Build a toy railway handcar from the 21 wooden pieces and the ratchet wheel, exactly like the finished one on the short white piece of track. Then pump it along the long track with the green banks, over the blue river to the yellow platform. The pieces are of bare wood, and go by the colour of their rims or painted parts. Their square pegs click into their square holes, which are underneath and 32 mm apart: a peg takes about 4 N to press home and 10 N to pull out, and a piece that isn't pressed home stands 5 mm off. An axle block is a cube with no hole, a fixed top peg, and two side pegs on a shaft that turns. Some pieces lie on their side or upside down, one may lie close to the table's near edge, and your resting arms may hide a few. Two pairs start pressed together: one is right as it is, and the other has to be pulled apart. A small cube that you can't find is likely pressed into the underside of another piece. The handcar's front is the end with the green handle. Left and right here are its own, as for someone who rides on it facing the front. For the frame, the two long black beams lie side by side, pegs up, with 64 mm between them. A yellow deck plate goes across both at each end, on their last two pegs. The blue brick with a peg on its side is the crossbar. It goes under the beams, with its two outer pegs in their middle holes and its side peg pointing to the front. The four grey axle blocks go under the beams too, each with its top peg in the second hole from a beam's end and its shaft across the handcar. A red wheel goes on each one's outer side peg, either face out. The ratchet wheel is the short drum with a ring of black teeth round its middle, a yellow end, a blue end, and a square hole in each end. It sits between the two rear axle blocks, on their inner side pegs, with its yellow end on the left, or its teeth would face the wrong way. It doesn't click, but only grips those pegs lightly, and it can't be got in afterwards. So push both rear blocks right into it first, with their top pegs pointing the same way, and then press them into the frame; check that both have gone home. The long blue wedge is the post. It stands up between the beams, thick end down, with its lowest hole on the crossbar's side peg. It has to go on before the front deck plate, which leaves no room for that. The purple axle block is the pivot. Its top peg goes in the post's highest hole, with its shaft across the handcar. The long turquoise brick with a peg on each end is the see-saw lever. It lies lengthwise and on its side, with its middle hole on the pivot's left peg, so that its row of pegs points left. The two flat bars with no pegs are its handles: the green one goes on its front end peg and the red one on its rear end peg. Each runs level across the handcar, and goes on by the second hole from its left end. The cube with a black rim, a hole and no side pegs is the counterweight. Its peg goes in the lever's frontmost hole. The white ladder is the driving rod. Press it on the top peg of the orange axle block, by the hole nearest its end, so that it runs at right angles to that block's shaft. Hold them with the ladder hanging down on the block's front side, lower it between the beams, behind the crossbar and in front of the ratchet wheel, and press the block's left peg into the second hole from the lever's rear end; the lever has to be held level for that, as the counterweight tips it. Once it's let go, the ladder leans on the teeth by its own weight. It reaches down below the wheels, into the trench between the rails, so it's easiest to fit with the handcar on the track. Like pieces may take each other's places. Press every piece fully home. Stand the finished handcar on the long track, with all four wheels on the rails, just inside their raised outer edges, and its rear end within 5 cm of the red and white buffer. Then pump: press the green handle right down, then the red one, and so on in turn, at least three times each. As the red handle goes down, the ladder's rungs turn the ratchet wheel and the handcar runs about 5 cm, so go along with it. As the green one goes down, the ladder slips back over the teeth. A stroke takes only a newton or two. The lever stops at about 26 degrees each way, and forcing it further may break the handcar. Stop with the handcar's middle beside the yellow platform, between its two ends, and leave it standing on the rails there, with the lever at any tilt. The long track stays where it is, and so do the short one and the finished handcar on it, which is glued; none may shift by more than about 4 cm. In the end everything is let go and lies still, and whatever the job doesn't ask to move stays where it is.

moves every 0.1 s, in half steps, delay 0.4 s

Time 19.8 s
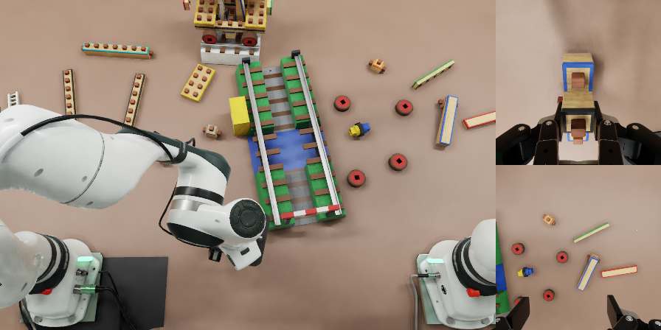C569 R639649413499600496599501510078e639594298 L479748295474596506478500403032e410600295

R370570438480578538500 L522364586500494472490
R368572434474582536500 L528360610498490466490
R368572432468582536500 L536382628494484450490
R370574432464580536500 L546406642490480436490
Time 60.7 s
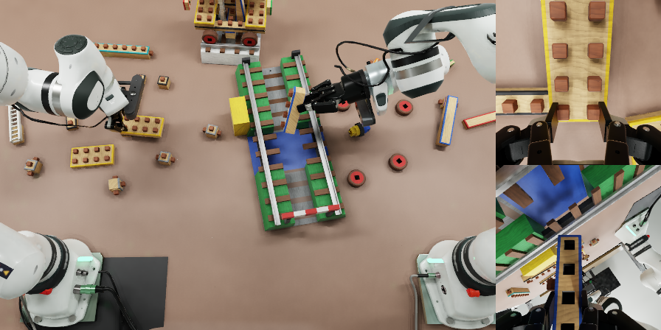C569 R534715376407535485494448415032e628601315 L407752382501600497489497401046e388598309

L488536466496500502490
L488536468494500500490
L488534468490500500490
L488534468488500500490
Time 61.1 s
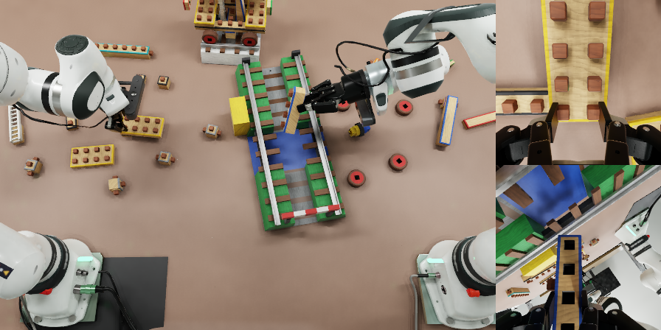C569 R534715376407535485494448415032e628601315 L407752382500600498489498401046e388598309

L488534468488500504490
L490536468488500508490
L490536468490500508490
L490536468490500508490
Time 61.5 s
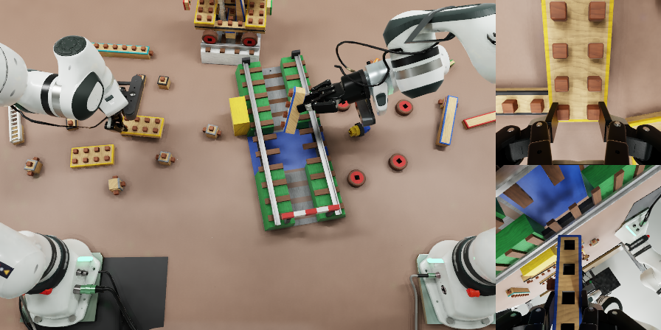C569 R534715376407535485494448415032e628601315 L407752382502600498489498401046e387598309

L492524478494500506490
L496514486498500506490
L496514486
L496514486
L496514486
L496514486
L496514486
L496514486
L496514486
L496514486
L496514486
L496514486
L496514486
L496514486
L496514486
L500506492
L502498500500500506490
L506498498500500512490
L508498498502500520490
L510498498502500524490
L510498498502500524490
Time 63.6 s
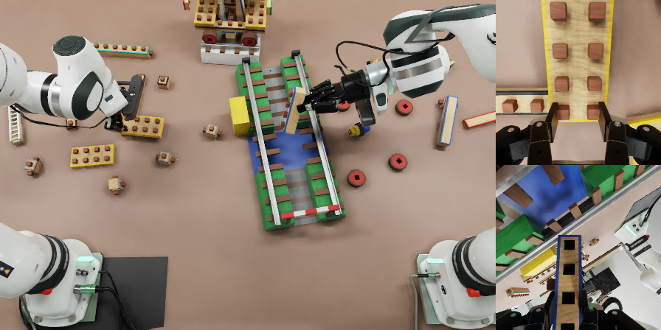C569 R534715376407535485494448415032e628601315 L407752382502600498489498401046e387598309

L506500500502498520490
L502500502500498518490
L498500504500498512490
L494500504500500510490
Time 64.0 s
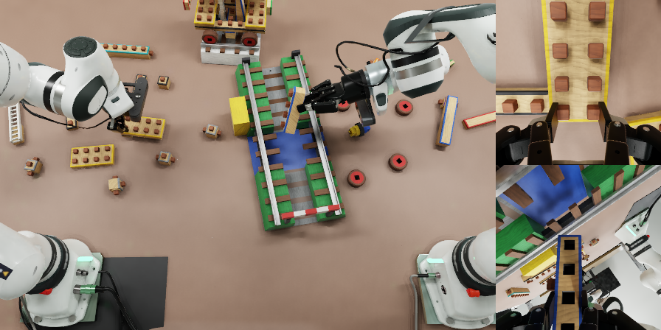C569 R534715376407535485494448415032e628601315 L408752382495600499489498401045e388598309

L492502506500500508490
L492502504500502508490
L494502504500500506490
L494502504
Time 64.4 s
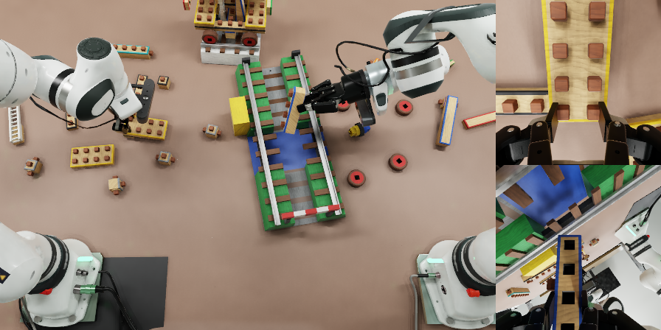C569 R534715376407535485494448415032e628601315 L410752381489599499490498401045e390598308

L494502504
L494502504
L494502504
L494502502
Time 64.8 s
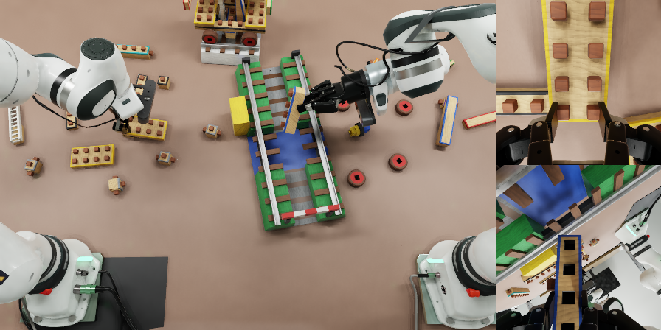C569 R534715376407535485494448415032e628601315 L409752382487599499489498401045e390599309

L496502502
L496502502
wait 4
L498502500500500500517
L498502498500500500517
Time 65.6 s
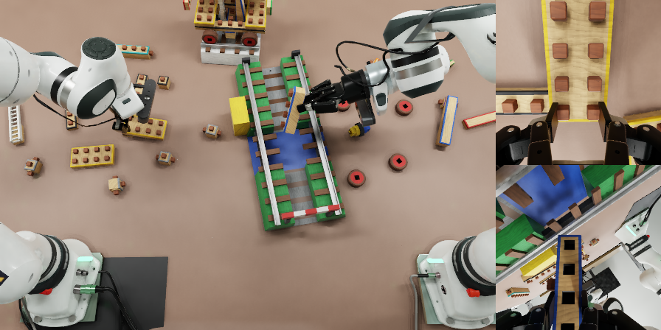C569 R534715376407535485494448415032e628601315 L409752382486599499489498401045e391599309

L498502498500500500517
L500500500500500500511
L506496502
L508496502
L508496502
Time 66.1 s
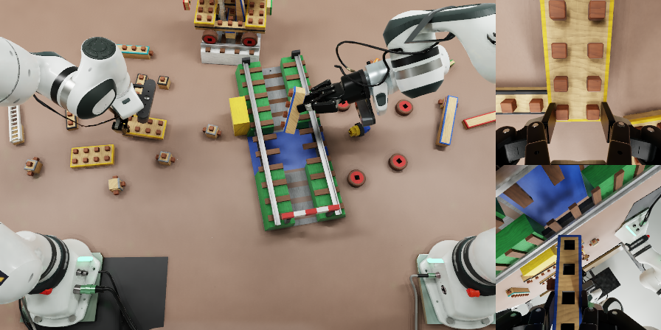C569 R534715376407535485494448415032e628601315 L408752382486599499489497401057e391599309

L508496502
L508496502
L506496502
L504496500
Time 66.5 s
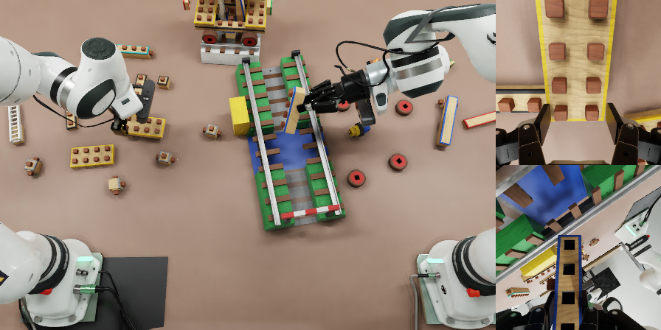C569 R534715376407535485494448415032e628601315 L408753382485599499490497401062e391599309

L510470500502500498506
L518444498502500498506
L546442494502500500506
L570442486
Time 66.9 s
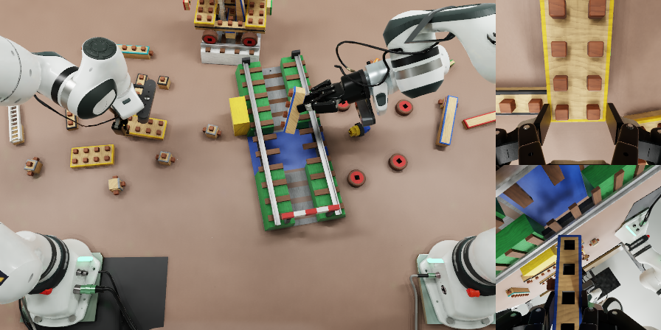C569 R534715376407535485494448415032e628601315 L409752382485599499489497401062e391599309

L584450482
L588462478502502500500
L580472480
L566476484
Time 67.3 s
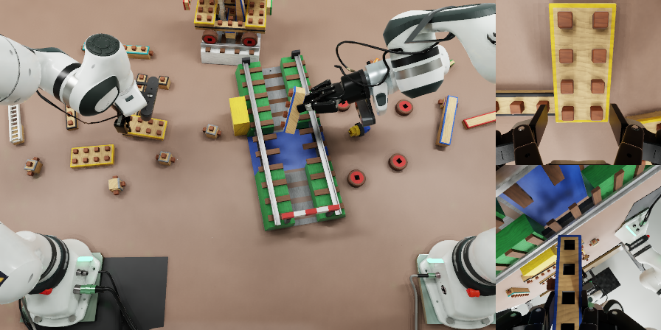C569 R534715376407535485494448415032e628601315 L412749383485599500489498401068e391599308

L552480488
L536484494500498502500
L520498496
L510510498
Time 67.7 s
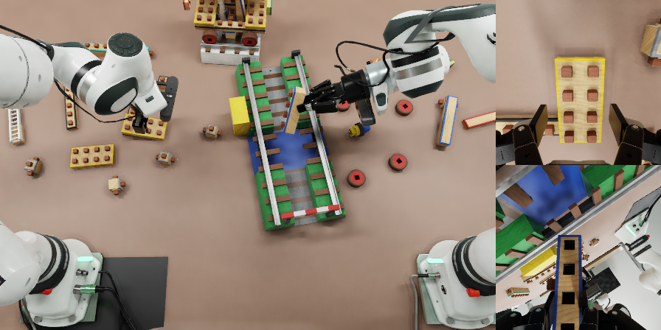C569 R534715376407535485494448415032e628601315 L426746381486599501488500401068e393598306

L502518498
L502522500
L504520502
L506518504
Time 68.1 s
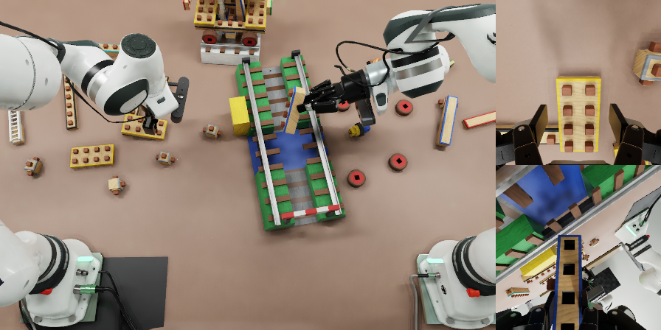C569 R534715376407535485494448415032e628601315 L433744380485599502488500401068e395598305

L508518504
L506512506
L506506504
L504500506
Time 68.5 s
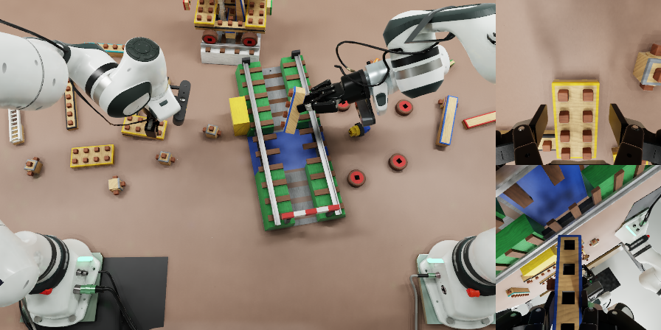C569 R534715376407535485494448415032e628601315 L433748379484599501489499401068e397599307

L502496504
L502496504
L502496504
L502496502
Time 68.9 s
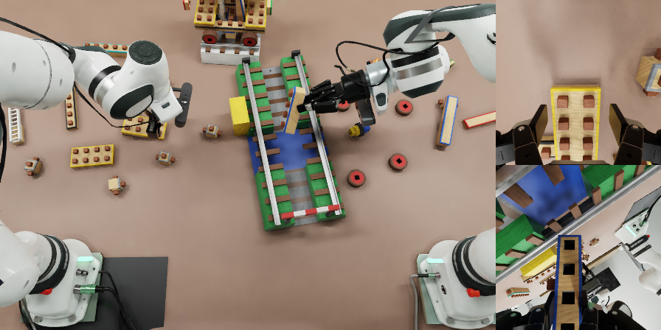C569 R534715376407535485494448415032e628601315 L433750379484599501489499401068e398600309

L500496502
hold
hold
hold
